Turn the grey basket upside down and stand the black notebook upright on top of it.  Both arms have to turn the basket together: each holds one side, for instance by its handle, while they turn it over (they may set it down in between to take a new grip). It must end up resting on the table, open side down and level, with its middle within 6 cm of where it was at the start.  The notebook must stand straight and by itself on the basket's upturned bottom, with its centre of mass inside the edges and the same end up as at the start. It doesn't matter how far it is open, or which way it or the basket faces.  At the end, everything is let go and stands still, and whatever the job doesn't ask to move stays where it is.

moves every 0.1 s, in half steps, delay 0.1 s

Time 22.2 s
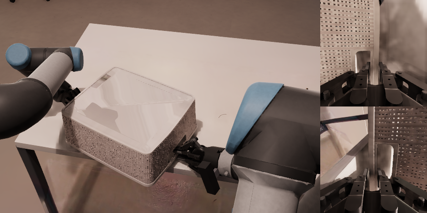C541 R510694421427540555466409522016 L440694461577541451465591521016

R500498498500500500510 L500500502500500500509
R503498497500500500509 L497500505
R507496492 L491500508
R519496486 L481500514
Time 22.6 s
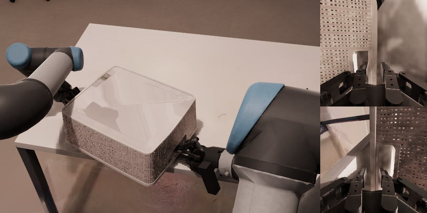C541 R511694421427541555466409522026 L440694460577540451466592521025

R532496479 L469500519
R543492472497500495500 L458500525503500503500
R552488466494500489500 L449500531505500505500
R565474470486500472500 L440488533514500517500
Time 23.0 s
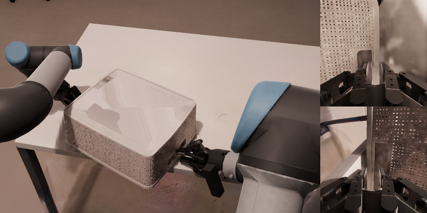C541 R514694419427541554465409523025 L438694462577541450465591521025

R578458473480500455500 L433478533521500530500
R601428487478500443500 L411452525524498536500
R623400494476498438500 L394426519524498538500
R631366499476498438505 L379398499527498539500
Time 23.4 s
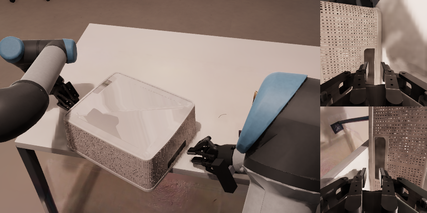C541 R523690417435556551452417529025 L430692466572551453457586527025

R635340500478498437505 L371378480527498541500
R627316500479498441516 L413390457527498539500
R618300497482498443516 L458408437524498538500
R612290497482498445525 L488426433521498530500
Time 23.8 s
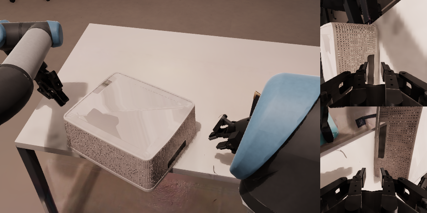C541 R538674418451575544433435536029 L418680464563566459444575535025

R609286493482498445522 L505440436517498523500
R620294495482500445520 L508456453512498516500
R632302494482500443514 L506470470508500509500
R659342499481498441509 L503480485505500505500
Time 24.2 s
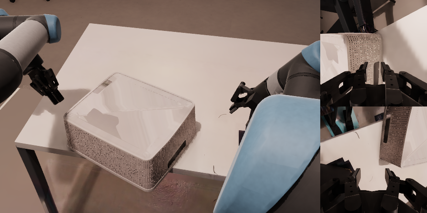C541 R552650418469587537420455540049 L418673457556575464437566540025

R682378502481498439500 L499488494
R690432507481498441500 L498492498
R686476511482498446500 L498492500
R654512514484500454500 L498494500
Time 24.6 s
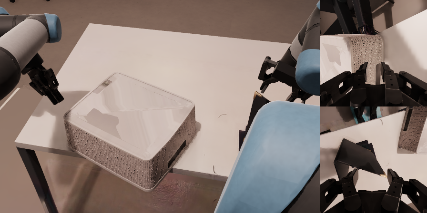C541 R572635418492595530412479542055 L418671455554576464436565541025

R621532513486500462500 L498496500
R580530510490500473500
R548524506492500483500
R526516505496500491500
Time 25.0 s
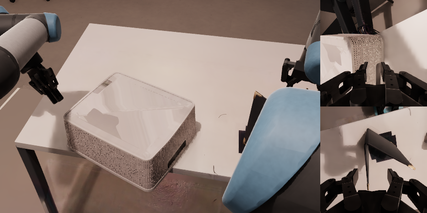C541 R588637420507597525409496542055 L418671455554577465435564541025

R515510503
R507506503
R504506501
R502504502
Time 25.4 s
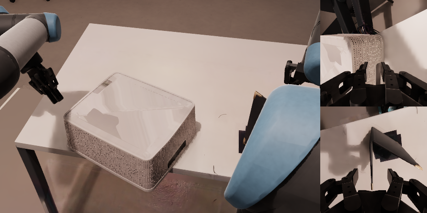C541 R590638420510597524409499542055 L418671455554577465435564541025

hold
hold
hold
hold
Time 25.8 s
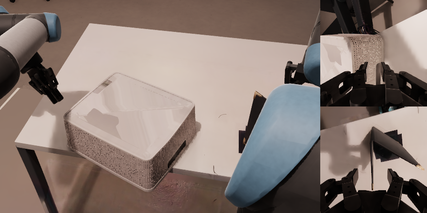C541 R590638420510597523409500542055 L418671455554577465435564541025

hold
R503516503
R508532509
R511560514500498500488
R514584519500498500488
R514588517500498500477
R512582516500498500477
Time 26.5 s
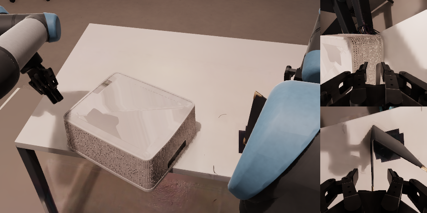C541 R591644422511597524409500542053 L418671455554576465435564541025

R508560510500500500460
R505540505500500500460
R502524502498500500462
R502514500498500500467
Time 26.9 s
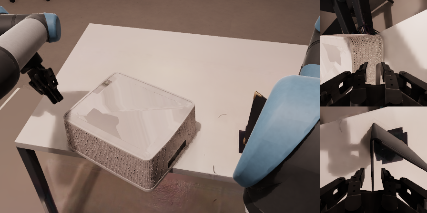C541 R593651424511596524409500541029 L418671455554576465435565541025

R500510498498500500475
R500506498498500500489
R500504498500500500494
R500504498500500500494
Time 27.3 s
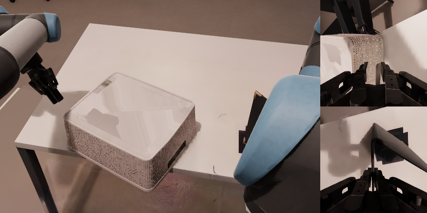C541 R593652424511597524409500541006 L418671455554576465435565541025

R500504498500500500494
R500504498
R500504498
R499504496
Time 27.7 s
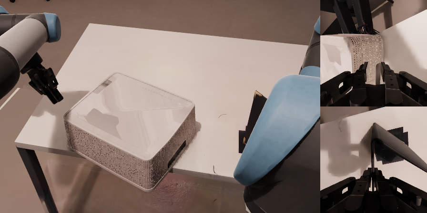C541 R593652424511596524409500541006 L418671455554576465435565541025

R499504496
R499504496
R499504496
R499504496
R499504496
R497478497
R497452497
R485402499
R476354501
R444322508
R417304512
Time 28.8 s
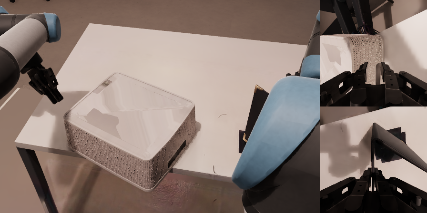C541 R592645424510597523409500541006 L418671455554576465435564541025

R379314518
R349326522
R321352526
R304374530
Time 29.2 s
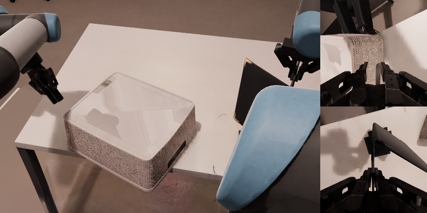C541 R579625427510597523409500541006 L418671455554576465435564541025

R290398531
R282418532
R276442535
R273460536
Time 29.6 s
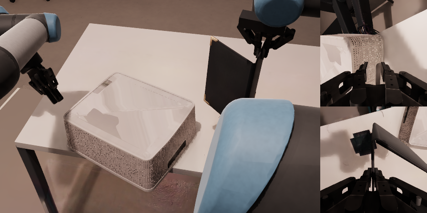C541 R555612431511597523409500541006 L418671455554576465435564541025

R271476537
R271486537
R271500537
R271510537
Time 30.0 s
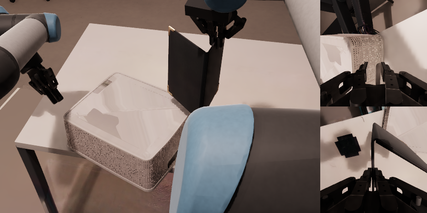C541 R528609436511597524409500541006 L418671455554576465435564541025

R282522534
R292530532
R324538527
R353542521
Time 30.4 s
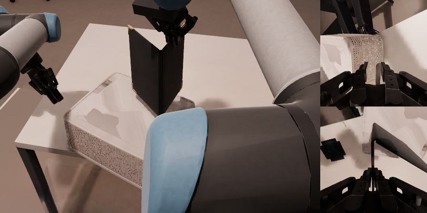C541 R502611441511597524409500541006 L418671455554576465435564541025

R391542515
R422542510
R450534507
R468528505
